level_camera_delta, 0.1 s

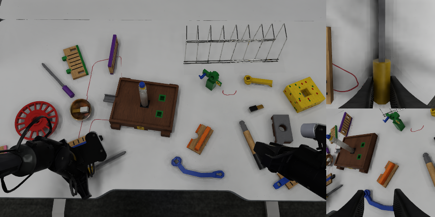R 217 639 199, -47 62 63, 83 55 8, 32. L -221 839 191, 7 100 3, 47 0 -88, 16. Camera 853, -1 91 42, 100 1 0

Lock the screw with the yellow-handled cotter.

R500500500500500500501 L500497500500500500484
